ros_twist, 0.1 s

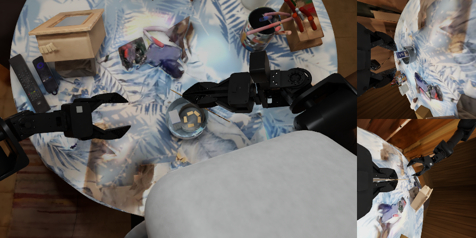R 342 21 233, 13 89 -43, 97 -20 -12, 1. L 314 181 186, 21 -72 -66, 96 3 28, 60. Camera 147 53 870, 21 -1 -98, -6 -100 0

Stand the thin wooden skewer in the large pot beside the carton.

right_twist: {linear: {x: 0.120, y: 0.187, z: 0.106}, angular: {x: 1.00, y: -0.06, z: -0.12}}
right_gripper: {position: 0.000}
left_twist: {linear: {x: 0.014, y: 0.016, z: -0.003}, angular: {x: 0.02, y: 0.00, z: 0.03}}
left_gripper: {position: 0.060}
